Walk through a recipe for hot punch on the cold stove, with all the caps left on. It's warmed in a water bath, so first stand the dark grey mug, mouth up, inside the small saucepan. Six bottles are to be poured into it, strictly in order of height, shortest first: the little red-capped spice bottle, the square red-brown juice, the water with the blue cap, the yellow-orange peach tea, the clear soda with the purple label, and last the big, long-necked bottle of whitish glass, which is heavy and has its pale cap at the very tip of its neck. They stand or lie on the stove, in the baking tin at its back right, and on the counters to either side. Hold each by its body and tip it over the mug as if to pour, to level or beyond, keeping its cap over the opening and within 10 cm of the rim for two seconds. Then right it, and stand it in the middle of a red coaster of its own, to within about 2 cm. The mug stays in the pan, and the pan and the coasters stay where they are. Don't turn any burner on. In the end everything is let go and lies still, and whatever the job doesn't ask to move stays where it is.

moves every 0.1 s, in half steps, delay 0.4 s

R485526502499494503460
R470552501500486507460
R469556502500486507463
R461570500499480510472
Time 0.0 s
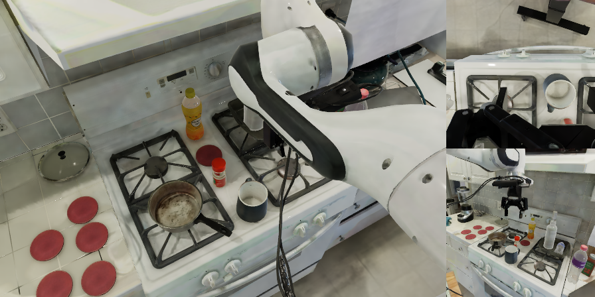C552 R542653365522597487413513453086e562586260

R456576500501474513481
R451584499502470515491
R448590498503468517500
R447590496503466517500
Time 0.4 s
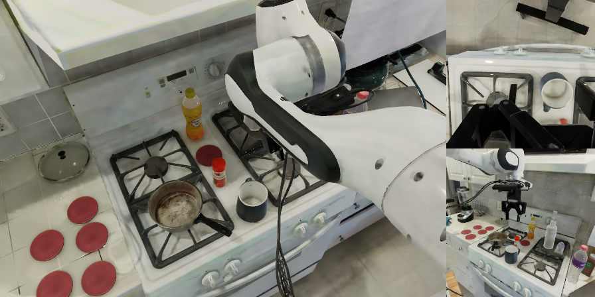C552 R539659366521597487415511448056e561586261

R447588496503466517500
R445588497503466517500
R442586497503466517500
R442586497505466516500
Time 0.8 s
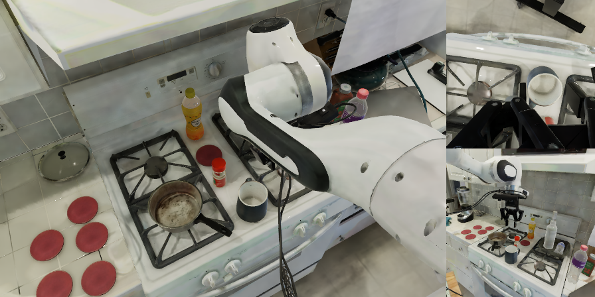C552 R533670367517598490422507438046e561586262

R448582498504468514500
R454572497504470514500
R461562497504476511500
R468550498504480511500
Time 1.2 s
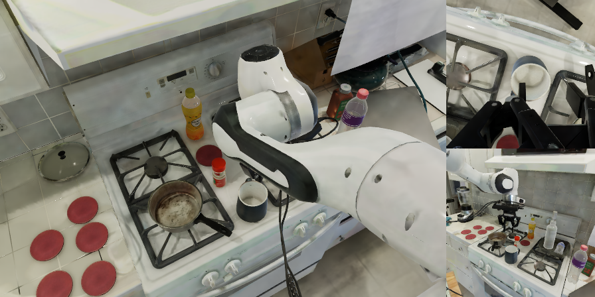C552 R525683367511599494432503427047e561587263

R473540497503482510500
R480526498502486508500
R485520497501490506500
R486518496501492506500
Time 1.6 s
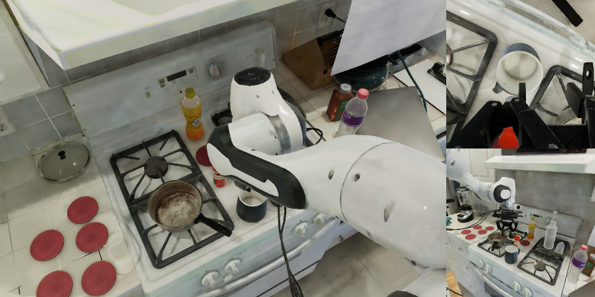C552 R519693368507600496442501419047e560587266

R486520496501492506500
R486520496501492506500
R488522495501492506500
R489522497501492506500
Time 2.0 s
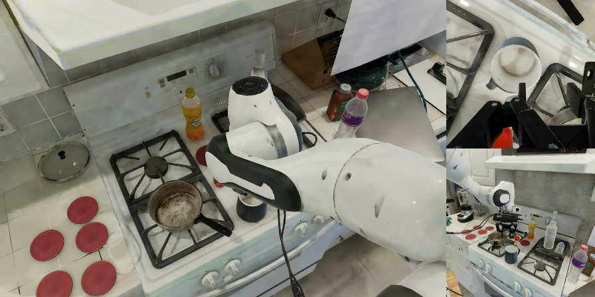C552 R517698368505600498446501416047e559587268

R491518496501492506500
R491512496501494506500
R494508497503496505500
R494504497
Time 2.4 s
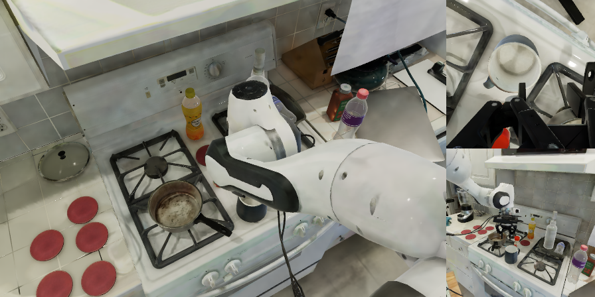C552 R516700368504600498448501414047e559587268

R494502497
R494502494
R495500496
R497498495
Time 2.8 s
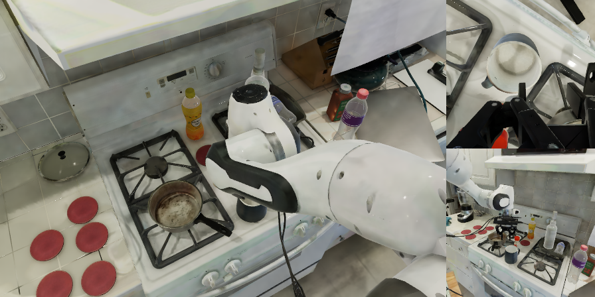C552 R515702368504600498449501414047e559587269

R500496496
R501496497
R502496496
R502496499
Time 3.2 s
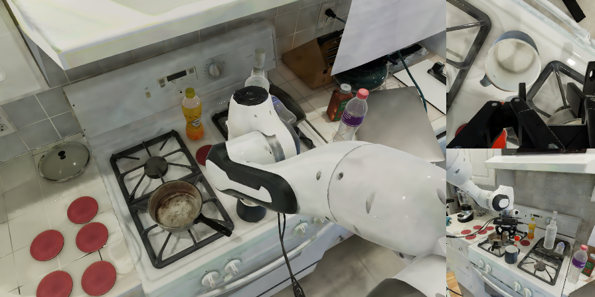C552 R515702368503600499450500413047e559587269

hold
hold
hold
hold
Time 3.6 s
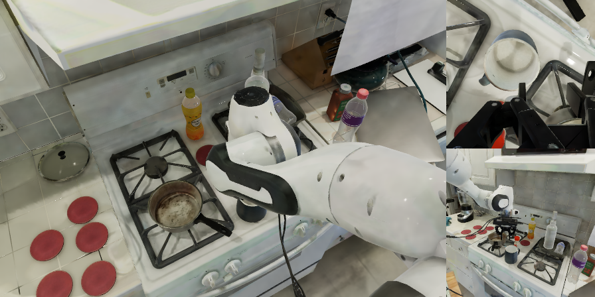C552 R515702367502600499451500413047e559587268

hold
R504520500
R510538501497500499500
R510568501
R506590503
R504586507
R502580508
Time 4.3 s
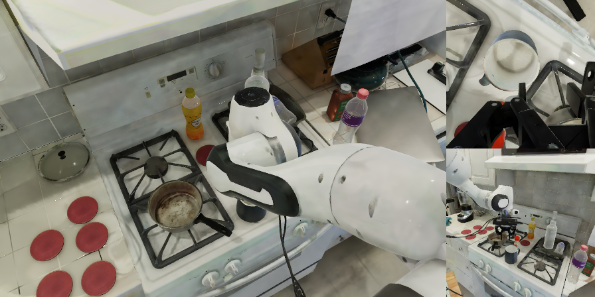C552 R515702367502600500451501413047e559587268

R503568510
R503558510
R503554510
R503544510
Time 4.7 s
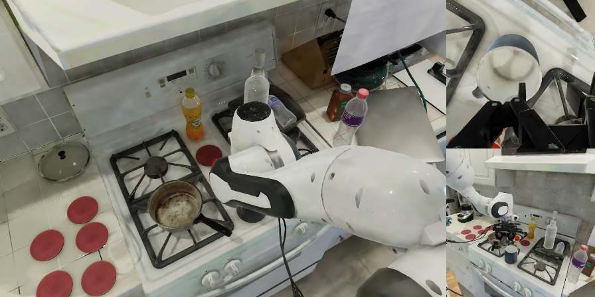C552 R516713366502600499450500413047e558587272

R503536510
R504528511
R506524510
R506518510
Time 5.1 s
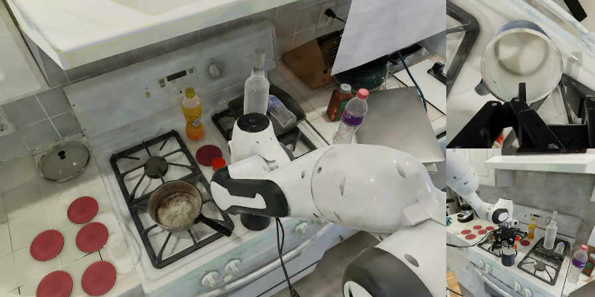C552 R516720366501600498450499413047e556588277

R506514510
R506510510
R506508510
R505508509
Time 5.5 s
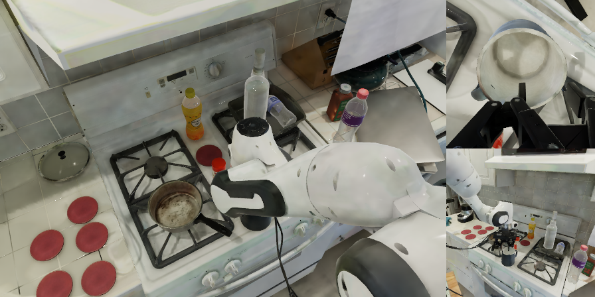C552 R516724366501600498450499413047e555589279

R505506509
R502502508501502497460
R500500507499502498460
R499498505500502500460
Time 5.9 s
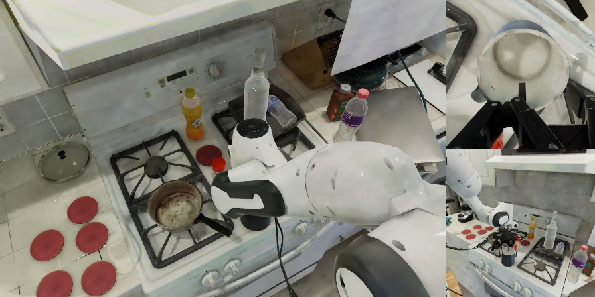C552 R516725366501600498451499413047e555589280

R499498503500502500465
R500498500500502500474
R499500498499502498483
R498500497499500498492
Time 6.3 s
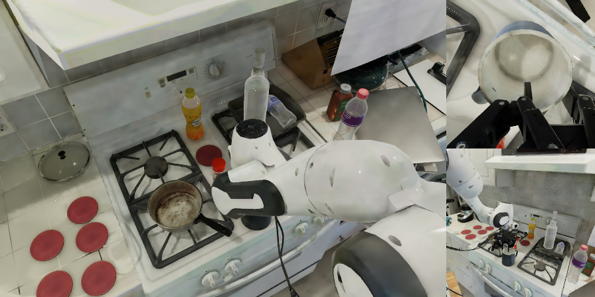C552 R516725367502600499451500413031e555589281

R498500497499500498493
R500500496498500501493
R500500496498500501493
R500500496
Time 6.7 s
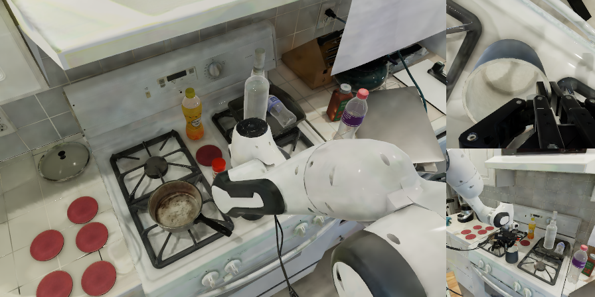C552 R516725368502600499450500413007e555589281

R500500496
R500500496
R500500496
R500482496
R500464496
R495438496500496500493
R491414501504494502493
R477394497506486503493
R465384492507480505493
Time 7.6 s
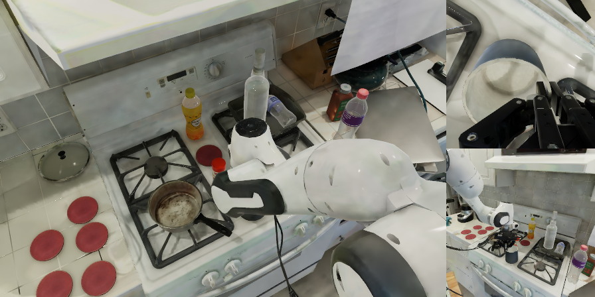C552 R517725367503600498450500413007e555589281

R450388483510472506493
R438396476511468507493
R413402470511460507493
R394404465510454506493
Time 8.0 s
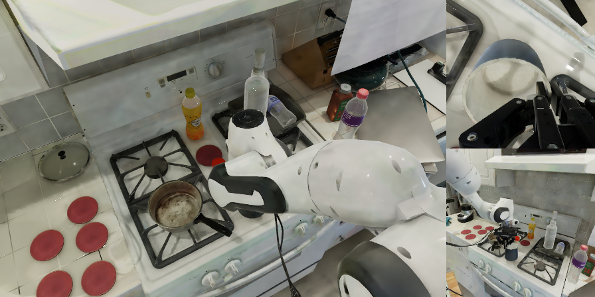C552 R515718367504600497452500412007e556588277

R387416469507454505493
R390428474506456506493
R394446485503458505493
R398460492499458505493
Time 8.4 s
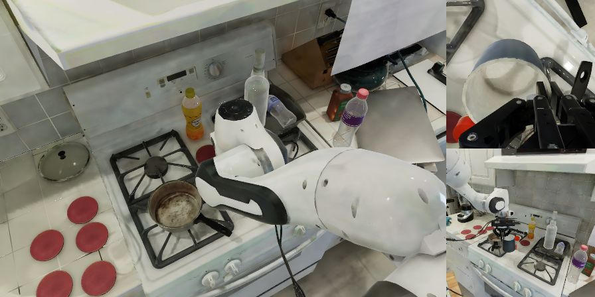C552 R507705364504600502466503406007e557587269

R397470498496460505493
R393482502494460506493
R390490506493460504493
R398506508493462504493
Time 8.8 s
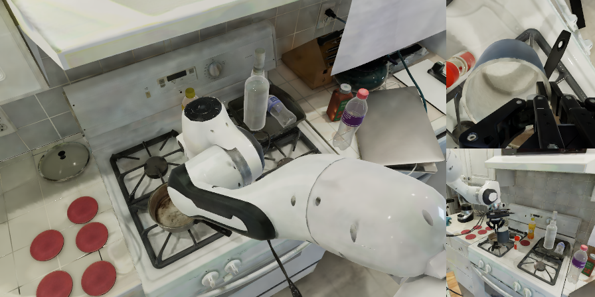C552 R491697359503600504486505401007e556587267

R407516508493464504493
R434534511496472505493
R459540513498482504493
R474540515500488504493
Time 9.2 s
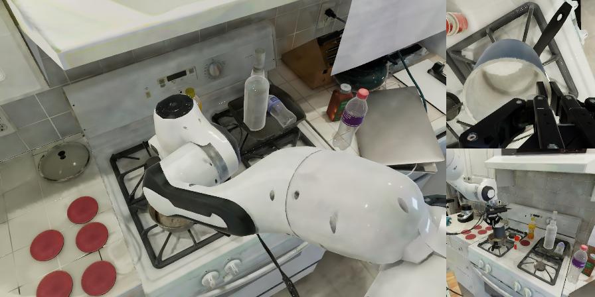C552 R478696357502600502504502400007e552588272

R480532517503490505493
R482520517506492506493
R484514516507492505493
R487508517508494507493
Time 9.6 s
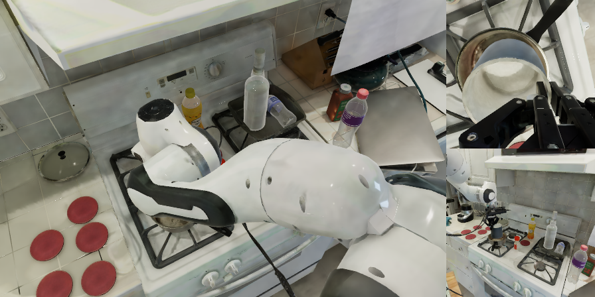C552 R470703356502600498515497401007e547590279

R488508516508494507493
R490506515507494505493
R494508513507494505493
R494508513509494504493
